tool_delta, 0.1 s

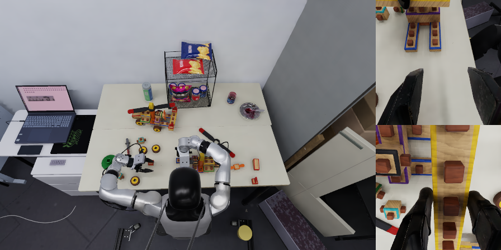R -12 1041 451, -6 100 8, -99 -5 -9, 31. L -174 1032 383, 86 51 2, 1 1 -100, 45. Camera 1169, 1 85 53, 100 -2 0

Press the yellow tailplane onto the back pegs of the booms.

R508511529505504502469 L500500500500500500501
